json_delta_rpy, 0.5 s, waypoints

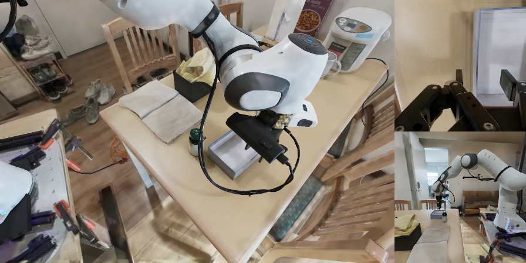R 659 -237 87, -1 1 -100, -15 99 1, 51. Camera 347 -418 586, 31 53 -78, 87 -50 1

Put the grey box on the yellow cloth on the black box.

{"arm": {"position": {"x": 0.1, "y": 1.6, "z": -55.8}, "rotation": {"roll": -0.5, "pitch": -0.3, "yaw": 2.1}, "grip": 0.12}}
